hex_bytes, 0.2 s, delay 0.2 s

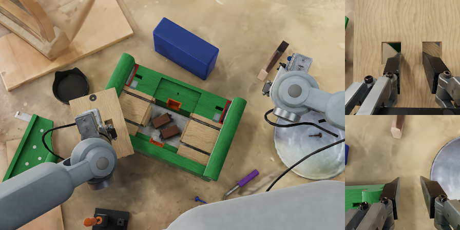R 298 981 342, 14 94 32, 92 0 -38, 27. L -209 1011 243, -15 88 45, 95 0 31, 26. Camera 1221, 0 96 27, 100 0 0

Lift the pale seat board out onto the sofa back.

800800800800800800BD287454A85792F7F55CFDBB
